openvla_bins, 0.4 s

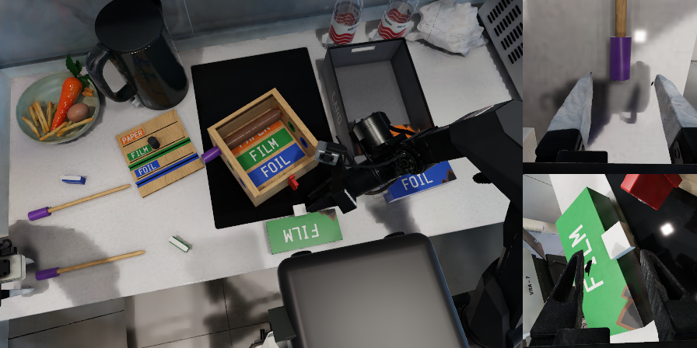R 115 57 690, -74 46 48, 21 -52 82, 37. L -467 202 661, 31 21 93, 23 93 -29, 43. Camera 743, 0 -29 -96

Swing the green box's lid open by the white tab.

127 129 130 125 126 131 90 128 128 128 128 128 128 112
